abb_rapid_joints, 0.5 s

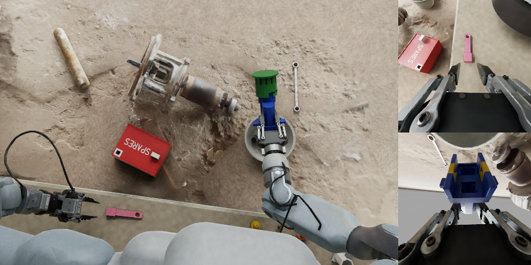R joints -43 59 -55 70 -139 -28 -46, 481 -118 197, 94 16 -30, -20 97 -12, 34. L joints 44 -18 66 -70 -15 -42 17, 117 362 155, 1 -66 -75, -100 -3 1, 39. Camera 100 44 1551, 21 3 -98, 14 -99 0
T_ROB_R: MoveAbsJ [-43.3,59.1,-55.1,69.8,-139.0,-28.0,-45.8], vmax, fine, tool0;
T_ROB_R: g_MoveTo 34.0;
T_ROB_L: MoveAbsJ [44.2,-17.8,66.1,-69.9,-14.7,-41.8,16.7], vmax, fine, tool0;
T_ROB_L: g_MoveTo 39.1;

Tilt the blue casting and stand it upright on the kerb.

T_ROB_R: MoveAbsJ [-44.1,60.4,-54.8,65.7,-138.7,-28.8,-44.6], vmax, fine, tool0;
T_ROB_R: g_MoveTo 0.0;
T_ROB_L: g_MoveTo 39.6;
